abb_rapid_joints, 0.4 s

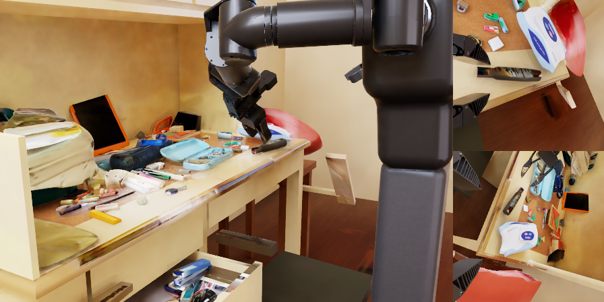R joints 35 -25 -78 -151 -28 70 70, 264 -440 402, 76 31 -57, 38 -92 0, 94. L joints -92 20 -111 -91 51 15 -21, 449 -156 243, 5 -71 -70, -93 22 -30, 44. Camera -146 1137 528, 47 -85 -23, -88 -48 0
T_ROB_R: MoveAbsJ [35.4,-25.3,-77.5,-151.3,-27.7,69.8,70.1], vmax, fine, tool0;
T_ROB_R: g_MoveTo 94.4;
T_ROB_L: MoveAbsJ [-91.8,20.0,-110.6,-91.1,51.2,15.2,-21.3], vmax, fine, tool0;
T_ROB_L: g_MoveTo 44.1;

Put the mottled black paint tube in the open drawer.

T_ROB_L: MoveAbsJ [-96.6,7.6,-113.5,-84.3,57.9,19.2,-18.5], vmax, fine, tool0;
T_ROB_L: g_MoveTo 44.6;
